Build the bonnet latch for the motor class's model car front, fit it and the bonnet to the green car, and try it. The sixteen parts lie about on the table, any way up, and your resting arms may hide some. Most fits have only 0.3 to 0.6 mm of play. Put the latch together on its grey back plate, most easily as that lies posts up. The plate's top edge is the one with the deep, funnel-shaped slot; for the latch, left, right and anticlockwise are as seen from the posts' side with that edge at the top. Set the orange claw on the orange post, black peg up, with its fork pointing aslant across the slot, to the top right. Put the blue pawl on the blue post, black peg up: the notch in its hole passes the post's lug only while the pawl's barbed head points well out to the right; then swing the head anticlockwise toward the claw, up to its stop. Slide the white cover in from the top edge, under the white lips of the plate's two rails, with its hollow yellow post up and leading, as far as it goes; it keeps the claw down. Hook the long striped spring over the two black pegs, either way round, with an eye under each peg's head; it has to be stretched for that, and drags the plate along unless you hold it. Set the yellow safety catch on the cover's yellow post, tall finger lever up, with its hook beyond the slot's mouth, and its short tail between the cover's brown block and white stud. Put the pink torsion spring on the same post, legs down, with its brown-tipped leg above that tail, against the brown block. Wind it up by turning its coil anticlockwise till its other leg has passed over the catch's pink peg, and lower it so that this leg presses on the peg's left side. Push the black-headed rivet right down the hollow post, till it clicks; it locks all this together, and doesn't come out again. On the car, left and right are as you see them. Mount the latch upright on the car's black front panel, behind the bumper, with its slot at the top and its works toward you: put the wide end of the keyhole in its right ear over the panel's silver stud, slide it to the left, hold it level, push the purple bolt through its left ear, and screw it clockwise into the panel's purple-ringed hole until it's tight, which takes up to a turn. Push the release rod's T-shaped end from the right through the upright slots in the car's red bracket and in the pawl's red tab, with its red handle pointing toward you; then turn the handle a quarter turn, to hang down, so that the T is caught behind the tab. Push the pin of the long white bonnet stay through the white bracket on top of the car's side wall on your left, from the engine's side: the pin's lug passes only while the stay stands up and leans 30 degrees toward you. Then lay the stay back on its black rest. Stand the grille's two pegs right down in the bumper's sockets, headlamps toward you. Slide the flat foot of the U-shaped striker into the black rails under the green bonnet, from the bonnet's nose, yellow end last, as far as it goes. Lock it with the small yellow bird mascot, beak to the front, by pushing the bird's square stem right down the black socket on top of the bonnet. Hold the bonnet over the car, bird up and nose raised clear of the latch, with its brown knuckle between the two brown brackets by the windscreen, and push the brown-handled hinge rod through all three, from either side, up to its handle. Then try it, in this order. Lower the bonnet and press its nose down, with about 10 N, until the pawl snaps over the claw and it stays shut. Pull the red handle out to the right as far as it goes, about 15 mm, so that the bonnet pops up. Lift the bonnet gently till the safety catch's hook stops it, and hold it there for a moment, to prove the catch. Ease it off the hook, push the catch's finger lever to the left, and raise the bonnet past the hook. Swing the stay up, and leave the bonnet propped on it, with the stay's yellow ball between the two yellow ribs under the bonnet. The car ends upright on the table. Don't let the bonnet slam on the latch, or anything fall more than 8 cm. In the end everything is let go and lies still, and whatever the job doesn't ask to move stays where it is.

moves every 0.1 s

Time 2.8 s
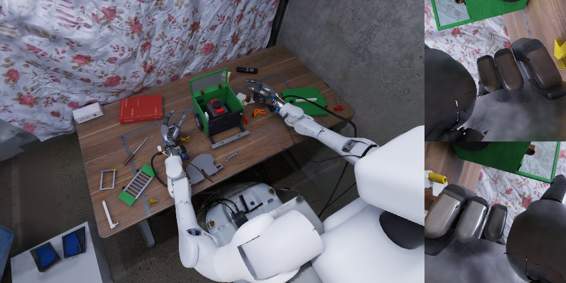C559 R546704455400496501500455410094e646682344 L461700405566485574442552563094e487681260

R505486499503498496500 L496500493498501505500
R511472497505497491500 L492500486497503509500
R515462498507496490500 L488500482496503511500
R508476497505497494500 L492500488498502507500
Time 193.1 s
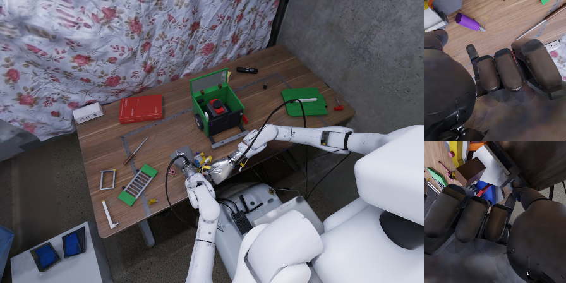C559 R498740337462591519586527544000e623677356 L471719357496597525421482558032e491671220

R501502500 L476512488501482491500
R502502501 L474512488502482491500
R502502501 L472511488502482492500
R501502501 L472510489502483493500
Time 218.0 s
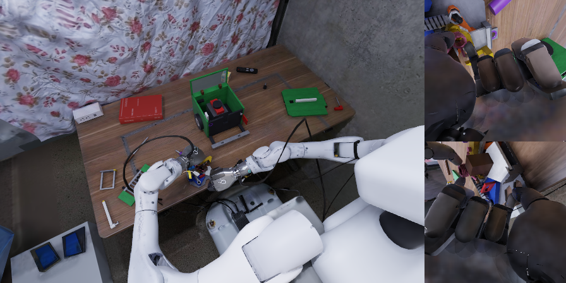C559 R498740337453574548586526544000e634682348 L480727350480598510534497594017e464653240

R501502501 L499503500
R501502501 L499502500
R502502500 L499502500
R502502500 L499502500
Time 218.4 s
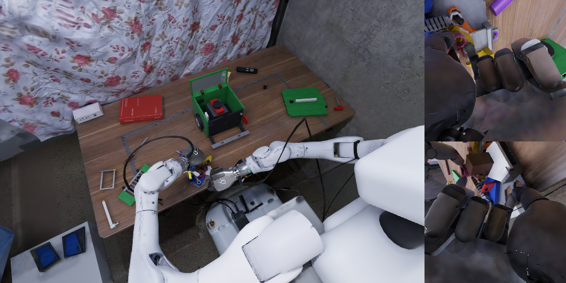C559 R498740337453574548586526544000e634682348 L480728350480598510534497594017e464653240

R502502501 L499502500
R502502500
R502502500
R502502501
R502502501
R502502500
R502502500
R502502500
R502502501
R502502501
R502502500
R502502500
R502502501
R502502501 L500500500500492500490
R502502500 L500500500500484500490
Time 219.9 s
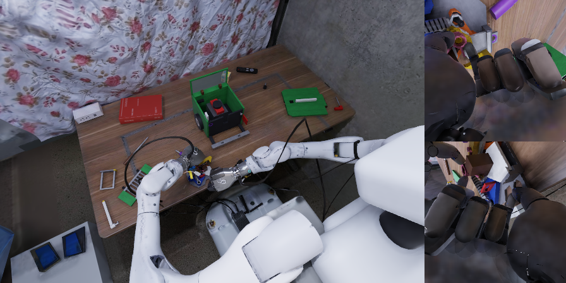C559 R498740337453574548586526544000e634682348 L479729351479598508527498596017e466654238

R502502500 L501500498501482500490
R502502500 L501499498501482500490
R502502500 L501499498500481500490
R502502500 L501499498500481500490
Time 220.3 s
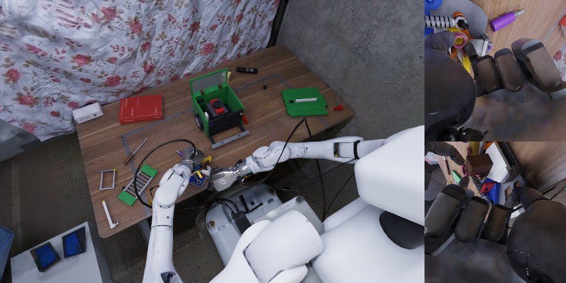C559 R498740337453574548586526544000e634682348 L479729350477597502499497600017e472658229

R502502500 L501499499500482499490
R501502500 L502499499500482500490
R501502500 L502498499501482500490
R501502500 L503498500501482500490
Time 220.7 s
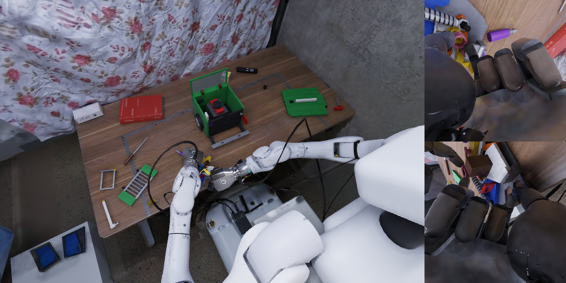C559 R498740337453574548586526544000e635682348 L479728350477597496473497596017e480665225

L503499500500482499490
L503499500500482499490
L503500500501482500490
L504500501501482500490
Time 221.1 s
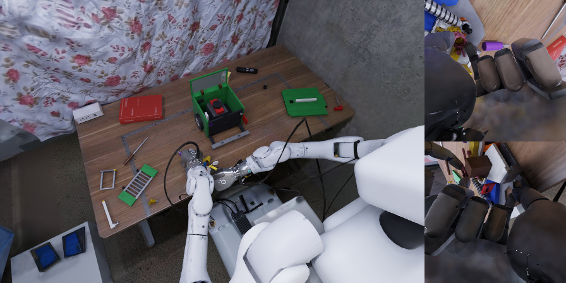C559 R498740337453574548586526544000e635682348 L478728350479597491451497587017e489672224

L504499501500489499490
L504499502500497499490
L501498502
L500498502
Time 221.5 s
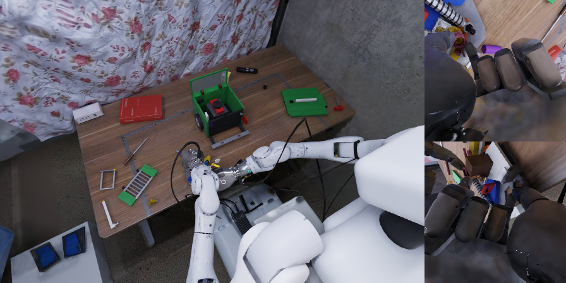C559 R498740337453574548586526544000e635682348 L479729350480597489443498582017e493675226

L500498502
L500498501
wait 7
L500501501
L500504501
L500505501
L501506500
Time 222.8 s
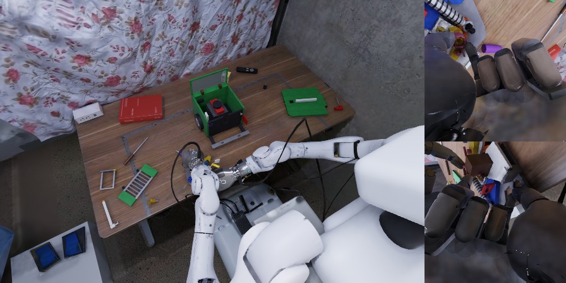C559 R498740337453574548586526544000e635682348 L479729350480597490443497582017e493676226

L501505499
L501503499
L500502499
L500502499
L501502499
L501502499
L500502499
L500502499
L501502499
L501502499
L500502499
L500502499
L501502499
R501503500 L501501499
R501505500 L500500499
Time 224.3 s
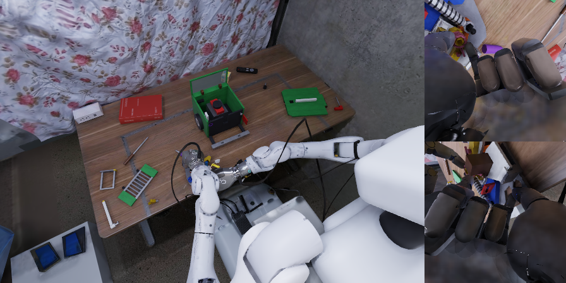C559 R498740337453574548586526544000e635682348 L479730350480597490443497582017e493676226

R501505500
R502504500
R502504500 L499501499
R502504500 L498501498
R502504500 L497501497
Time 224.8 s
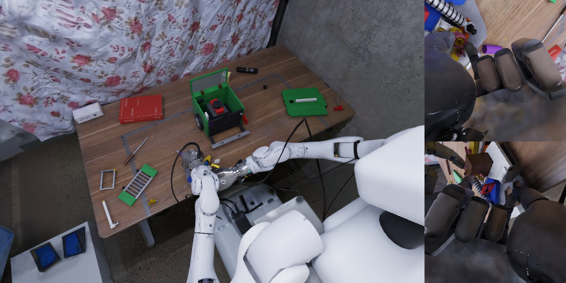C559 R497740337452574548586526544000e635682348 L479730350480598490443497582017e493676226

R502504500 L496501497
R502504500 L497501498
R502504500 L498501499
R502504500 L498501499
R502504500 L498501499
R502504500
R502504500
R502504500
R502504500
R502504500
R502504500
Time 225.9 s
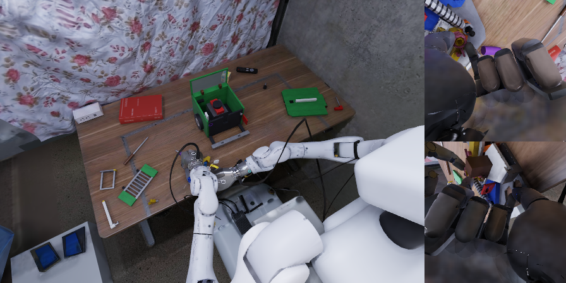C559 R497740337452574548586526544000e635682348 L478730350480597490443497582017e493675225

R502504500
R502504500
R502504500
R502504500 L500501500500500500515
R502504500 L500501500500500500515
R502504500 L500500500500500500512
R502504500 L502499500
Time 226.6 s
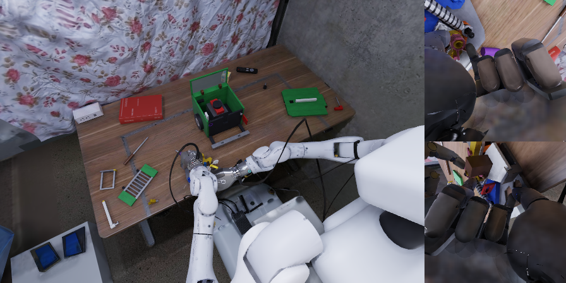C559 R497740337452574548586526544000e635682348 L478730349480597489443497582026e492675225

R502504500 L502499500
R502504500 L502499500
R502504500 L502499501
R502504500 L503499501
R502504500 L503500501
R502504500 L505489502
R502504500 L506478503
R502504500 L499467504502503498500
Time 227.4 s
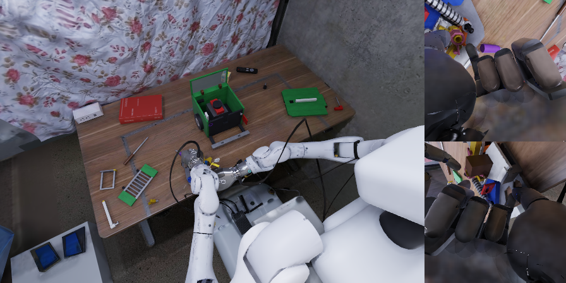C559 R497740337452574548586526544000e635682348 L479725349481598489444498583026e491674225

R502504500 L490463503502504497500
R502504500 L488473501501503499500
R502489500 L485471500502504498500
R503473501 L481465498502507496500
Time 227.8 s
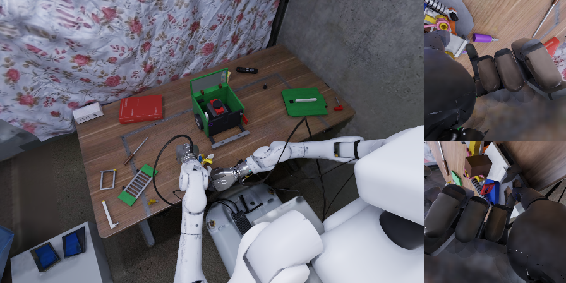C559 R499739336455575548586524544000e635682348 L475713349486599492450500586026e486670225

R509466510502501500514 L481474499502504499500
R511463521504503502507 L489490500
R515469523504503502500
R517472522503503501500 L502501500
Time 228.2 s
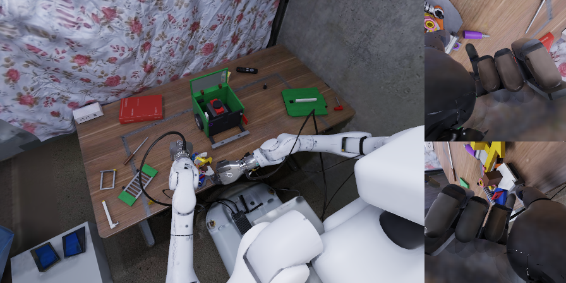C559 R506729343457574552588521542005e642679351 L471709349485599493451499587026e483667224

R519475523503503501500 L502501500
R519475525504503501505 L502500500
R512481517503503501505 L502500500
R512481517502503501505 L502500500
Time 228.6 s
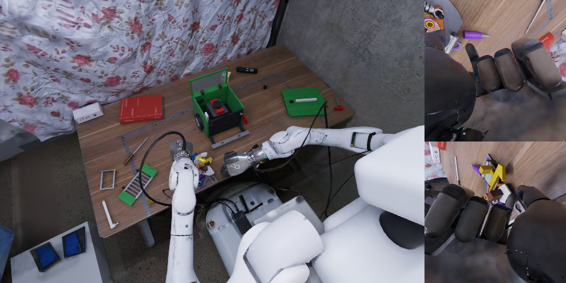C559 R515724350461572557590518539007e649674354 L471709349485599493451499587026e483667224

R516480520502503501500 L502501500
R519477527504503500500 L502501500
R512482518503502501500
R511482519503502501505
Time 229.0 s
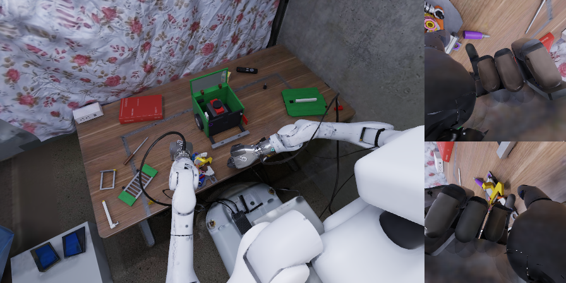C559 R522719358464571560592515536010e656669356 L471709349485599493451499587026e483667224

R516481523503503501505
R519480528504504501500
R511484519503502501500
R511485519503502501505
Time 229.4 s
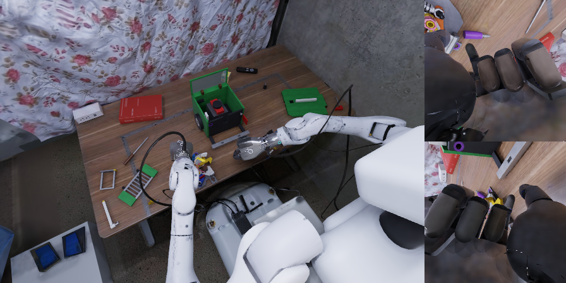C559 R530716367468570564594512533014e663663357 L471709349485599493451499587026e483667224

R514484524503502501505
R518483530504503500500
R510486520503502501500
R509487520503502501505
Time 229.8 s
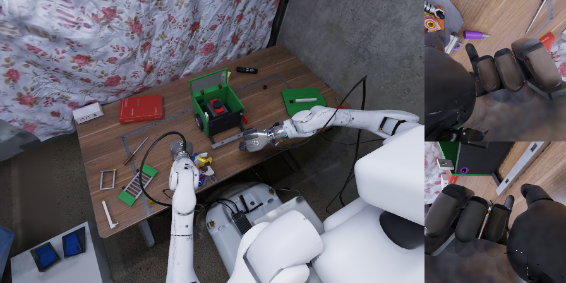C559 R537713376472568568595509530018e668657358 L471709349485599493451499587026e483667224

R513488524502503501505
R516487532503504501500
R510490522503502501500
R509492522503502500505
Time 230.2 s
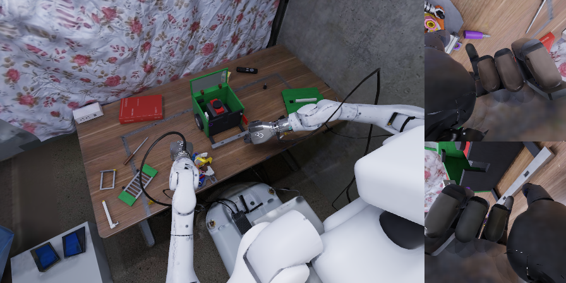C559 R544711386476566571596507527022e673651359 L471709349485599493451499587026e483667224

R511493526503502500505
R515492533504503500500
R509492524503502501500
R507494523502502501505
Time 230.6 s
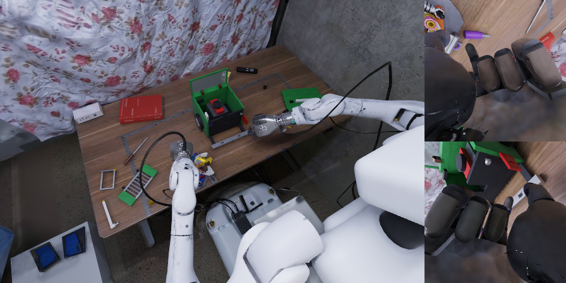C559 R550711396479564574597504524026e675646359 L472709349485599493451499587026e483667224

R509496528503503501505
R512496535504503500500e503499497
R507495523502502501500e501503497
R506496522502502501500
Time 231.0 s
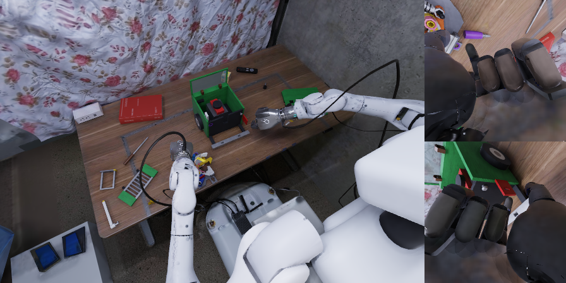C559 R556712407483561577598502520029e676645358 L472709349485599493451499587026e483667224

R507499527503502501500
R510500534503503500500
R506497524502502501500
R504497524503501501505
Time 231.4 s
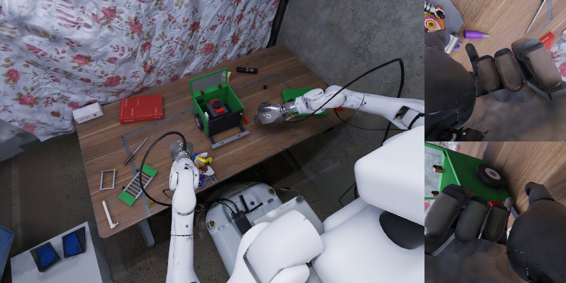C559 R561714418487559579599499517030e676645358 L472709349485599493451499587026e483667224

R505499529503502501505e495510499
R508501534503503501500e493512500
R503499522
R503500523502502501500
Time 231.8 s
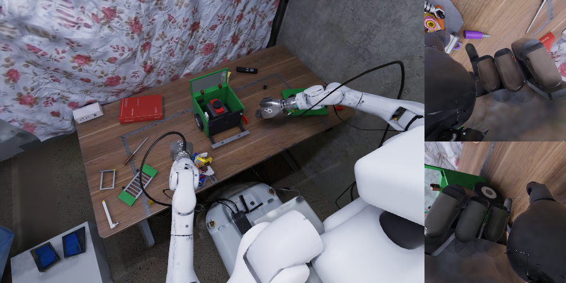C559 R565717428490557581599498514033e675648358 L472709349485599493451499587026e483667224

R503501528503502500500
R506503534503502500500
R501500523
R501500524502502501500
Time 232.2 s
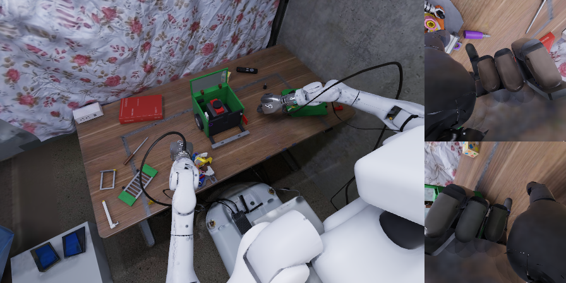C559 R570721439494555583599495511033e672650360 L472709349485599493451499587027e483667224

R502502529503502501500
R504504534503502501500
R500500523
R499499524502501502500
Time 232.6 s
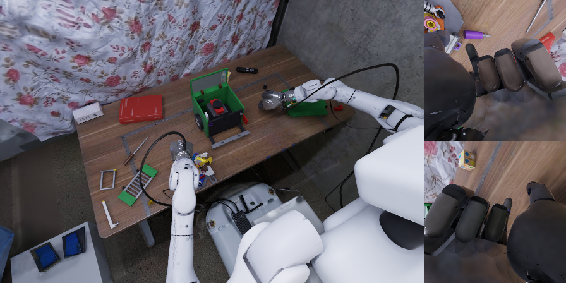C559 R574724450497553585599493508033e668652362 L472709349485599493451499587027e483667224

R500502530503501501500
R503504535503502501500
R499500524502502502500
R499500524503502501500
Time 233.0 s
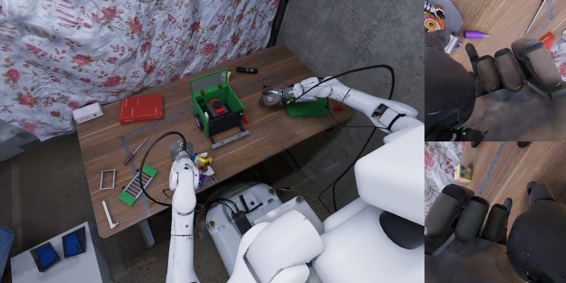C559 R577728461500550586600492504033e664654364 L472709349485599493451499587027e483667224

R499503529503501501500
R501504532503502501500
R499500525502501502500
R496499521502501502500
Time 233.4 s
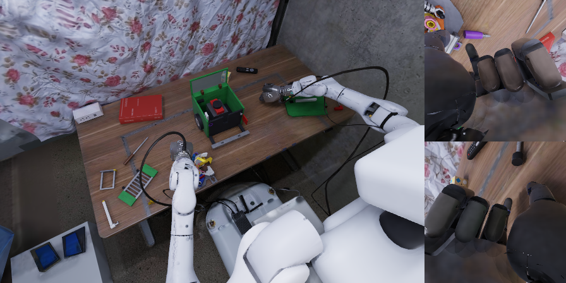C559 R580732470503549587600491502033e658655367 L472709349485599493451499587027e483667224

R496499521
R495498518502500501500
R496496515
R494495513502500502500
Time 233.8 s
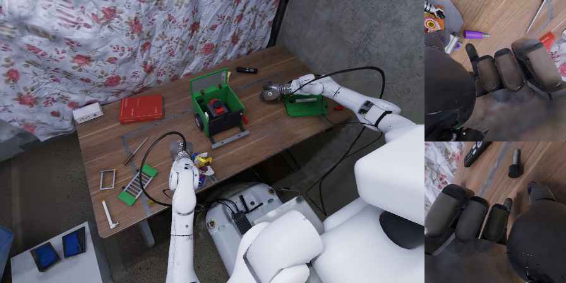C559 R582735476505547588599490500033e654656369 L472709349485599493451499587027e483667224

R493495511
R492495509
R493495508
R493495509502500502500
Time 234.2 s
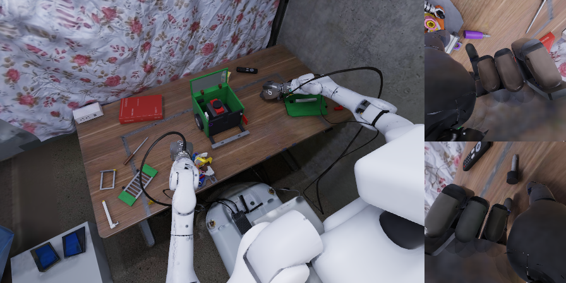C559 R583736480505547588599490499033e651656370 L472709349485599493451499587027e483667224

R493495509
R492494506
R491492504
R490492502
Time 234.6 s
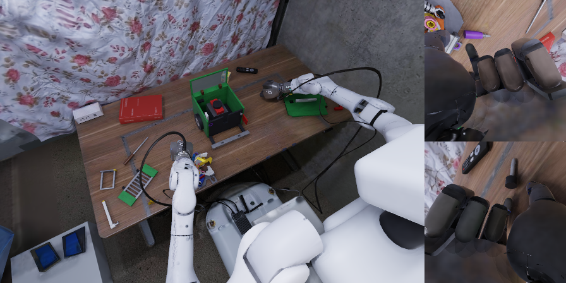C559 R584736481506546589599490498033e649656371 L472709349485599493451499587027e483667224

R490492502
R491492501
R491492501
R491493502
R492493502
R491493501
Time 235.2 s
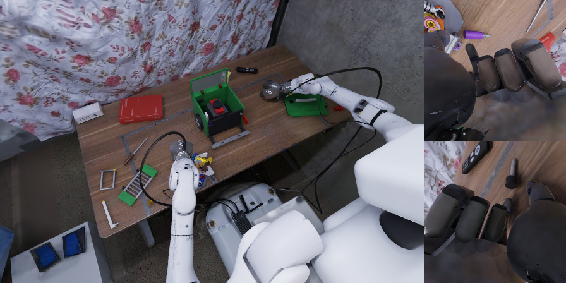C559 R584736481506546589599490499033e649656371 L472709349485599493451499587027e483667224

R490492501
R491493501
R492493502
R492493502
R491493501
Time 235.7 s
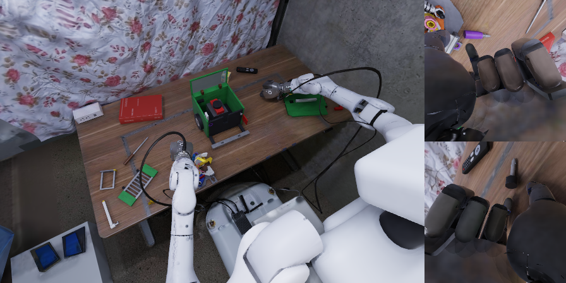C559 R584736481506546589599490499033e649656371 L472709349485599493451499587027e483667224

R490492501
R491492501
R491493502
R492493502
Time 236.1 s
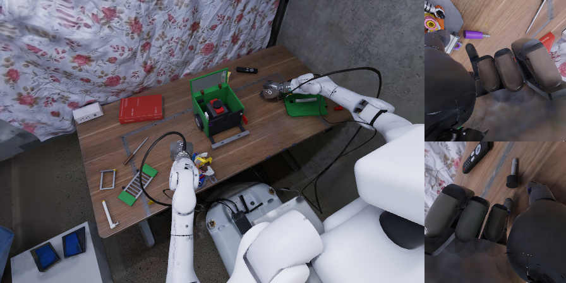C559 R583736481506546589599490499033e649656371 L472709349485599493451499587027e483667224

R492493502
R491492501
R491492501
R491493502
R492493502
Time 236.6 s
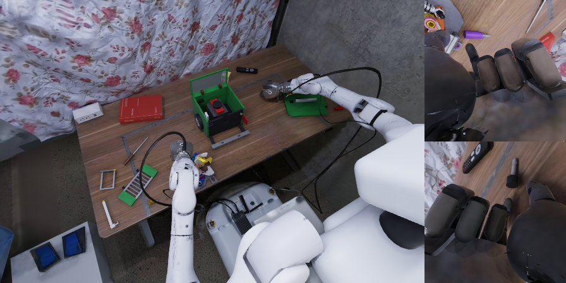C559 R583736481506546589599490499033e649656371 L472709349485599493451499587027e483667224

R492493502
R491492501
R491492501
R491492502
R489493508
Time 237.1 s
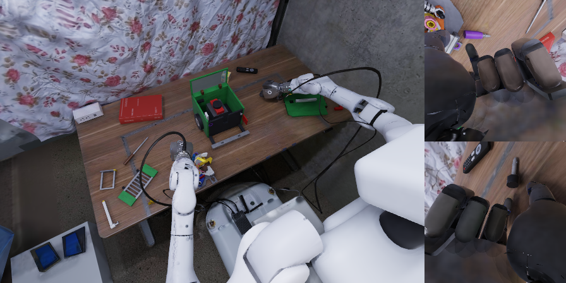C559 R583736482506546589599490499033e649656371 L472709349485599493451499587027e483667224

R487492513502500503500
R484490514502500504500
R486491512502500503500
R487491510502500503500
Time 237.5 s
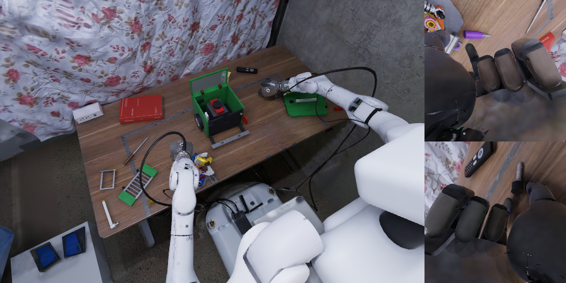C559 R582736485506545589600491497033e644656373 L472709349485599493451499587027e483667224

R488493509
R490495509
R491495509
R491494508
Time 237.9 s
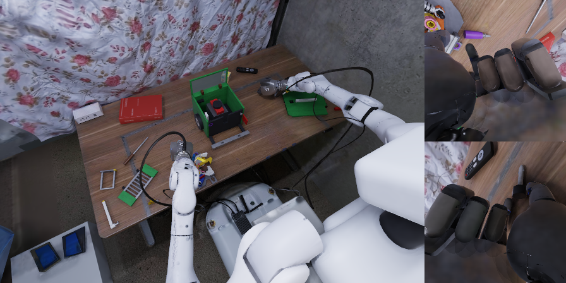C559 R581737488506545589600492497033e640655374 L472709349485599493451499587027e483667224

R491493505
R491492503
R490493502501499502488
R490493502501499502488
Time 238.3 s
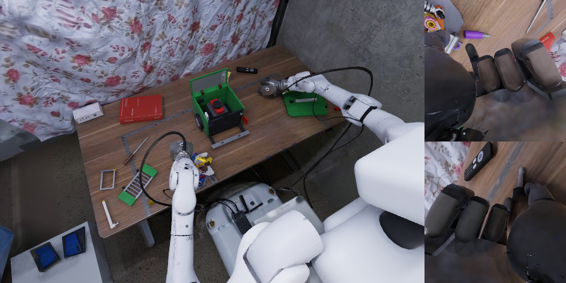C559 R581737489506545589600492497029e639655375 L472709349485599493451499587027e483667224

R490493502501499501473
R491492502501499501478
R491492502501499502484
R491492502501499502484
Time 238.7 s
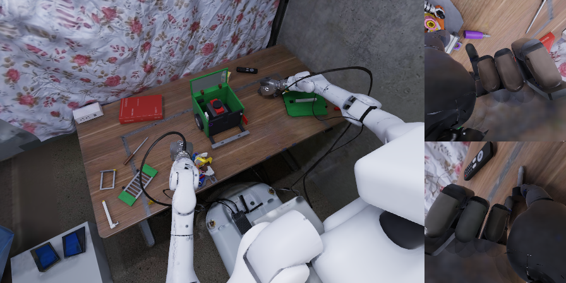C559 R581737489507545589600492497018e639655375 L472709349485599493451499587027e483667224

R491492502501499502484
R491492502
R491492502
R491492502
R492494502
R495496501
